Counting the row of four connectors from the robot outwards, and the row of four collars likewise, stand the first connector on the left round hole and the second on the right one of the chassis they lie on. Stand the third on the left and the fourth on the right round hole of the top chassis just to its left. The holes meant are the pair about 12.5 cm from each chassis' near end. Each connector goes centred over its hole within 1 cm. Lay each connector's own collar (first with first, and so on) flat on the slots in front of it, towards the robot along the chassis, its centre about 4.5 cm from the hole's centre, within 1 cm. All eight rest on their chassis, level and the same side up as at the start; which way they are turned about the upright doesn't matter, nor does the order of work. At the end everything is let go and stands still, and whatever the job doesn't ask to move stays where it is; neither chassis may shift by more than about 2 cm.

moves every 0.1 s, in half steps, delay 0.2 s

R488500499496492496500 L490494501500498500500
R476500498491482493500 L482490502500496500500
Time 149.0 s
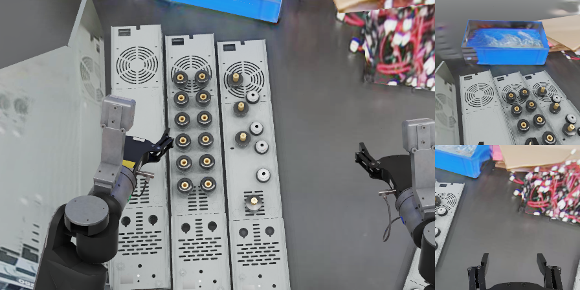C571 R575743336493560580599499510070e586735210 L469743343519559578597499477071e438733218

R458498498489474491500 L462480502500490500500
R446498499487472487500 L448470503500486500500
R428496499487466485472 L434462502502484500500e493498507
R425498497482462480472 L424458501502482500500e489496507
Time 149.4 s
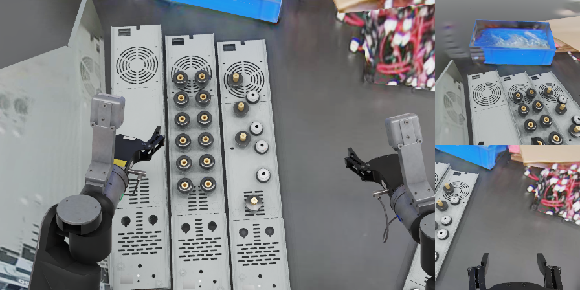C571 R565744334482566573596497527070e596730218 L462740343514560579599499483071e438733219

R419498496480458476483e625384635 L413460496500480502500
R419498498479454474500e593372648 L413460494502480500500
R424496503483452473500e552374646 L413468492502480502500
R431492511486456475500 L414476488500480502500e459484494
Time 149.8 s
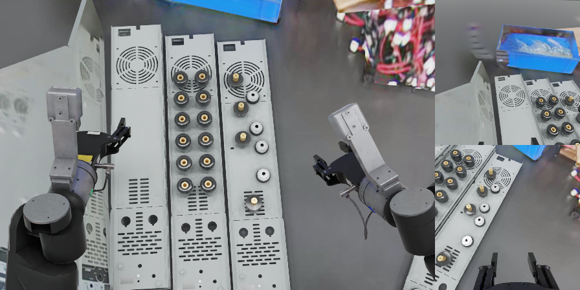C571 R546746331470579554584494555044e615714238 L446732342504559580600498497071e435732220

R427504509484458479500 L428488485500482502500e467484487
R425514509486458481500 L434494486500484502500
R436534508486460481500 L459500488498490500500
R446552503484460483500e446422584 L471500491500494500500e475486488
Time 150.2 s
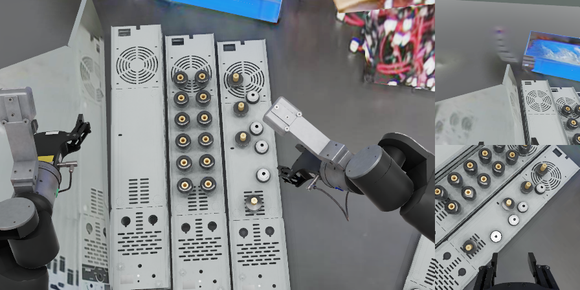C571 R530749331469589532561493579044e616694263 L431729340493559580600499510071e429730218

R470558505487464485500e450422569 L487502495e465482487
R495554511488470483500 L490504497
R503540510491476487500
R501526508491478491500
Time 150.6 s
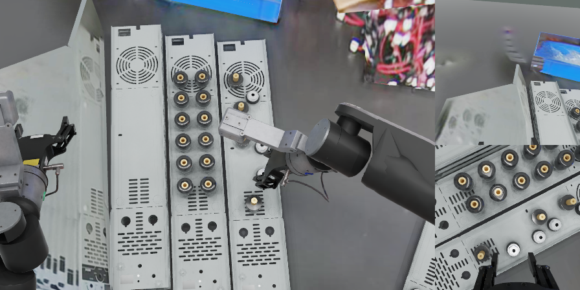C571 R522761330472595513537498593044e607682276 L427728339491559580599499513071e425728216

R503512506495488494500 Le472484497
R503502506 Le472484497
L498504498
hold
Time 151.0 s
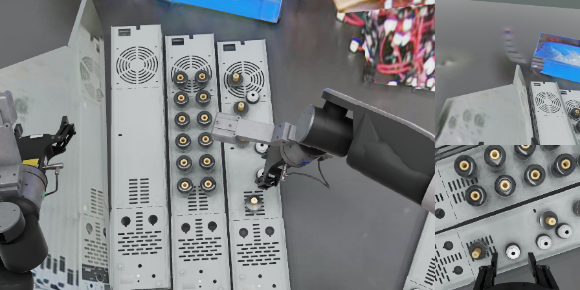C571 R522765331475596507528501596044e601677281 L427728339490559580599499513071e423727215

hold
hold
hold
hold
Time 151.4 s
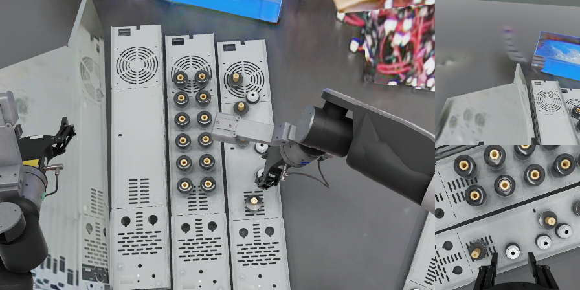C571 R522765330475596507528501596044e601677281 L427729338491559580599499512071e422726215

hold
hold
hold
R502518502
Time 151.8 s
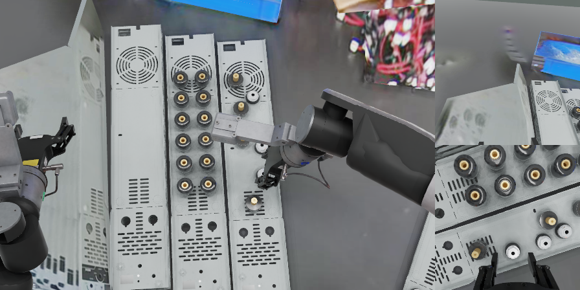C571 R522765330475597507528501596044e601677281 L427729338491559580599499513071e422726215

R504538504
R504548498
R502546496
R500532496
R500522496
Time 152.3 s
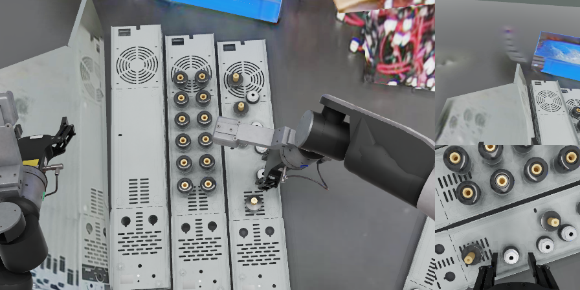C571 R523772331475596507528500596044e600680281 L427729338491559580599499513071e422726215

R500512498
R500508498
R500504500500500500479
R500504500500500500479
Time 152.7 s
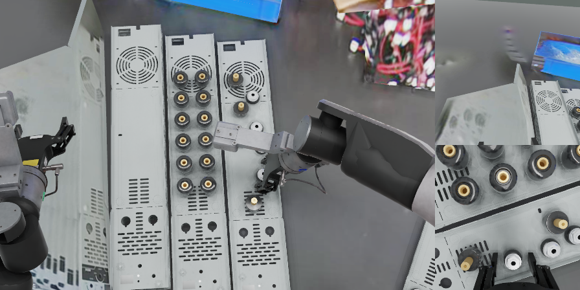C571 R523775331475596507528500596044e599681281 L427729338491559580599499513071e422726215

R500502500500500500488e496492504
R500502498500502500495e496492504
R500502498500500498495
R500502500500500498495
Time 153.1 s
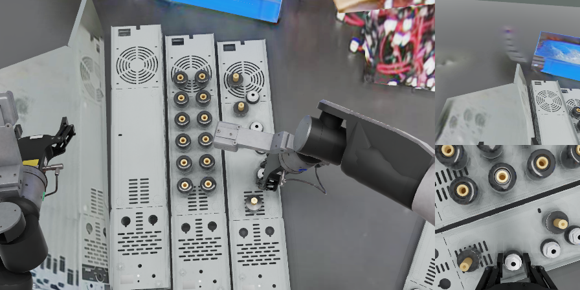C571 R523775331475596507529500596028e599681281 L427729338491559580599499513071e422726215

R500502500500500500505
hold
hold
R500474496
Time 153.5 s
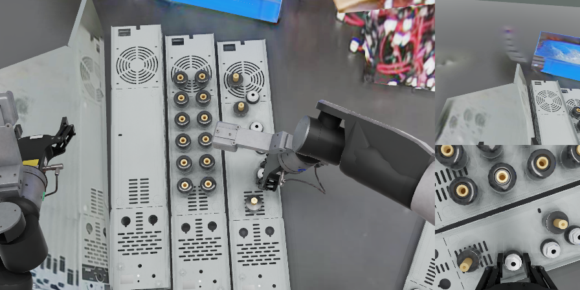C571 R523775331475597507528500596028e600680281 L427729338491559580599499513071e422726215

R499448494
R488428459500494500500
R480426420500488500500
R470452380500482502500
R469480364500482502500
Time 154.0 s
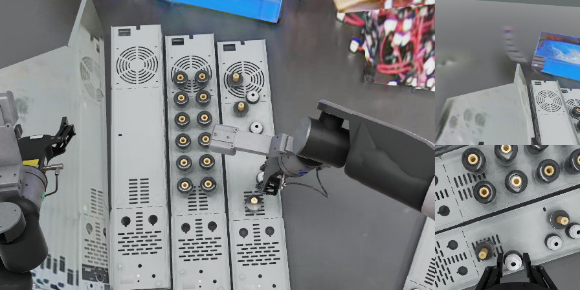C571 R521764322475597506524500597028e603678280 L427729338491559580599499513071e422726215

R469514364498484500500
R470532378498484500500e501530492
R482546415496490500500e496518498
R492552455
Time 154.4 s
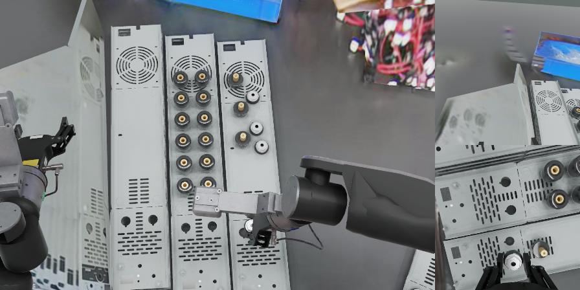C571 R514764297475597504513499599028e607681277 L427729338491559580599499513071e422726215

R500544482
R501534490
R502522498e491484511
R500516498e489476513
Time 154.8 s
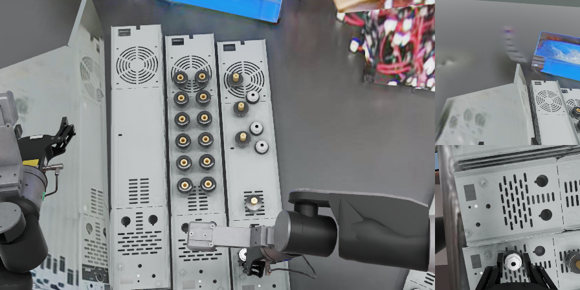C571 R513773291474597503511500599028e606684277 L427729338491559580599499513071e422726215

R505506506502500498514
R502500504500500500507
hold
Re496486504
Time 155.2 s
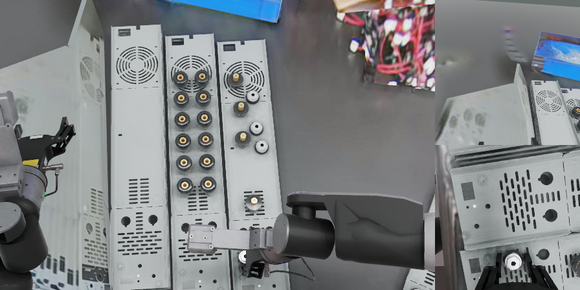C571 R513775290474597502511500599037e604682278 L427729338491559580599499513071e422726215

Re496488504
hold
hold
hold
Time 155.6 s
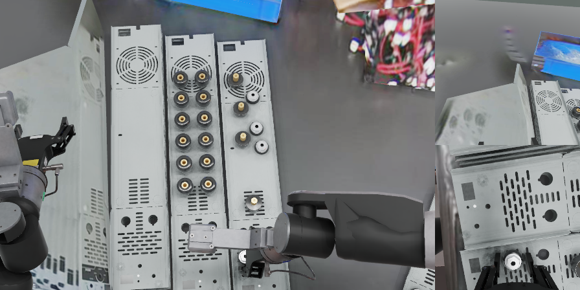C571 R513775291474597502511500599036e604680278 L427729338491559580599499513071e422726215

R502478500
R500456500
R505442536503514506500
R512440567505526512500
R521464598507534515500e534476481
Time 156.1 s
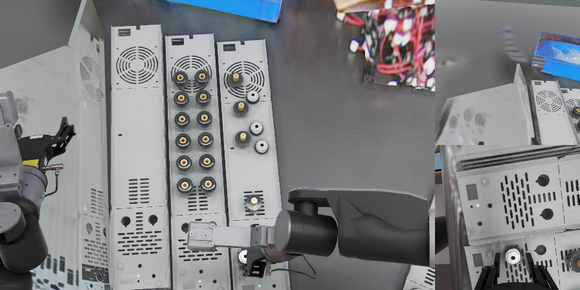C571 R513768293473596503514501599036e606678277 L427729338491559580599499513071e422726215

R523486614506538520500e529488483
R527498594506534516509
R518500561503530514509
R506502524501516508506
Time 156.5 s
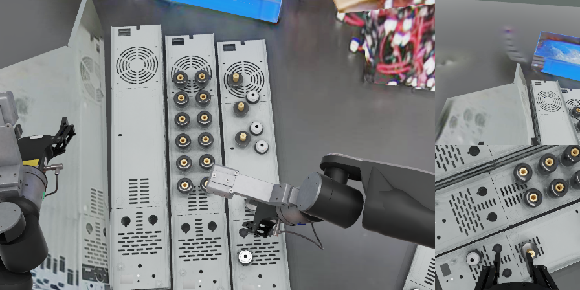C571 R518763313464592516538499593038e612676274 L427729338491559580599499513071e422726215

R503502506
hold
hold
hold
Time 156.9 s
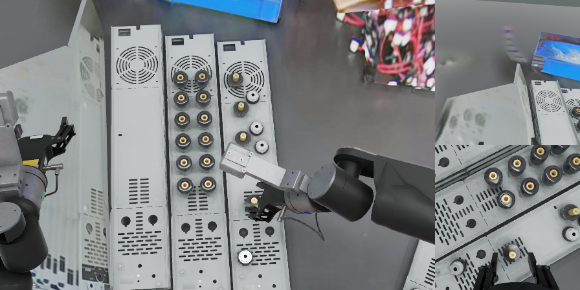C571 R518763316462591518544500590044e613679273 L427729338491559580599499513071e422726215

R500518500
R500538500
R502546498
R500544496
R500530496
R500520496
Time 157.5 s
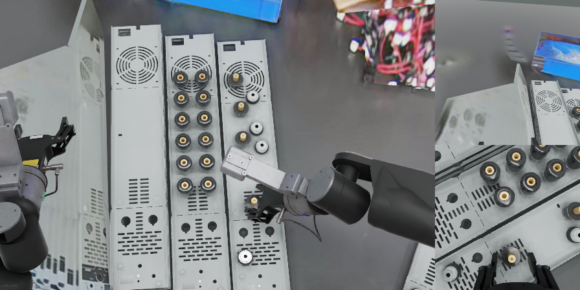C571 R518770317462590519545500589044e612681273 L427729338491559580599499513071e422726215

R498510498
R498508498
R498504498500500500478
R500504498500500498478
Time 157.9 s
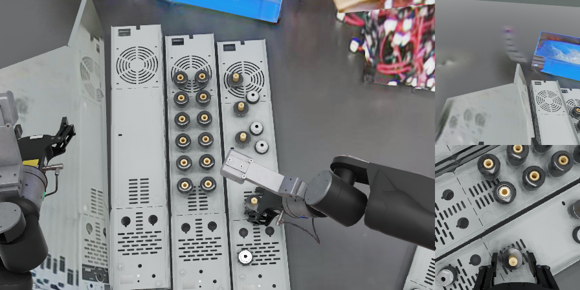C571 R518773316462590519545500589044e612682273 L427729338491559580599499513071e422726215

R500502500500500500487
R498500498500500500492
R498502498500500500492
R500502498500498500492
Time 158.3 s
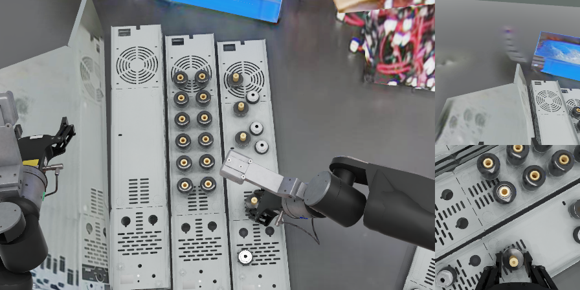C571 R518773316462591519545500589031e612682273 L427729338491559580599499513071e422726215

R500480498
R500458498
R490446479
R482446458
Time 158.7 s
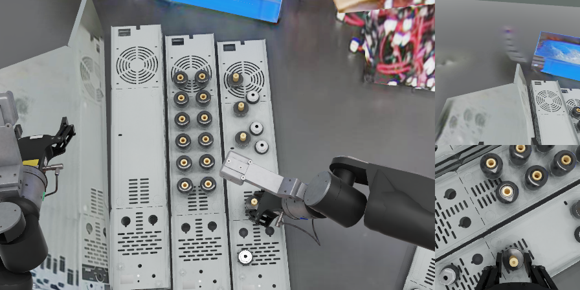C571 R518770315462591518544501590031e612682273 L427729338491559580599499513071e422726215

R476478440
R476508440
R486532455
R490538475
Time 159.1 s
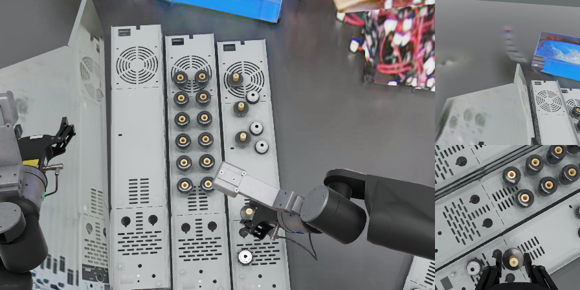C571 R515765306462591520545499589031e613682271 L427729338491559580599499513071e422726215

R497532492
R500524498
R500516502
R500512500
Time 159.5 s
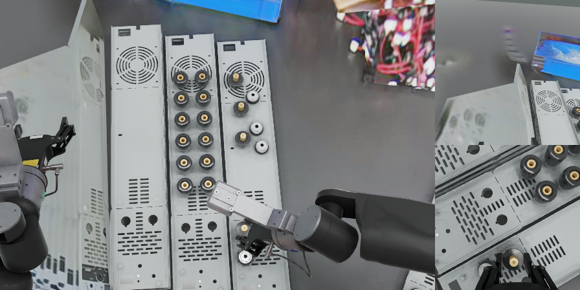C571 R514771303462591519544500590031e613685271 L427729338491559580599499513071e422726215

R498506500500500500514
R498502500500500500507
hold
hold
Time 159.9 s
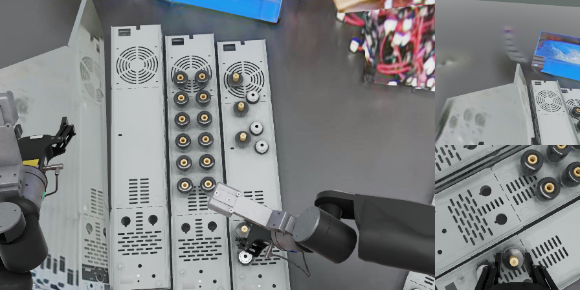C571 R514773303462591518544500590040e612686271 L427729338491559580599499513071e422726215

hold
hold
R500474500
R500448502
R500440544502490498500
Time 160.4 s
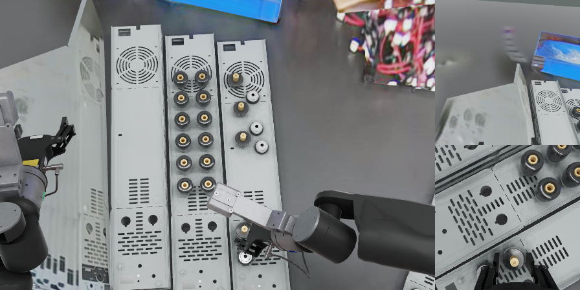C571 R513772302462591518544501590038e612684272 L427729338491559580599499513071e422726215

R500444584502480496500
R503462632503470494500
R505480654503462492500
R508496664503458490506
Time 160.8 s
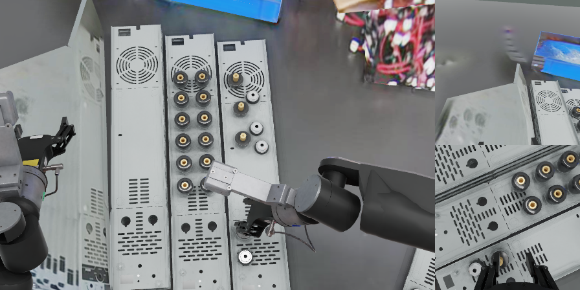C571 R512762315461591511530502595038e606676277 L427729338491559580599499513071e422726215

R508502664503458490506
R508510624503466490500e389508537
R506514586503472492500e406528521
R497512534498486498500
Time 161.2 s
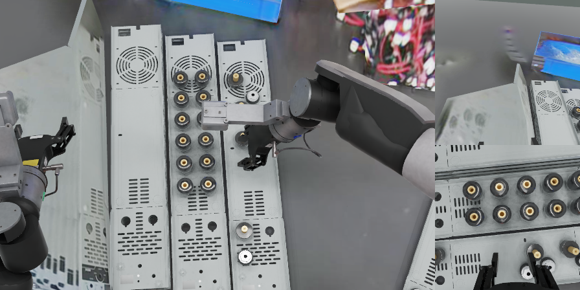C571 R514762345465594500500499600043e588669287 L427729338491559580599499513071e422726215

R499506512
hold
hold
hold
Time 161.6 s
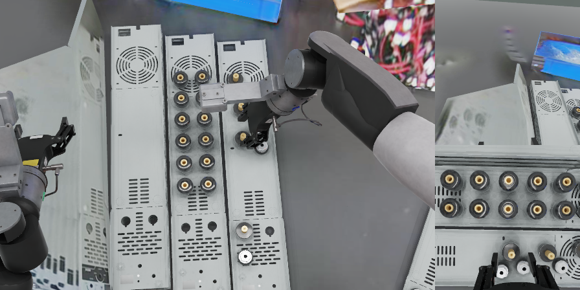C571 R513763349466594498494500600043e579673289 L427729338491559580599499513071e422726215

hold
R502520498
R504540498
R504548498
R502544498
R500530500
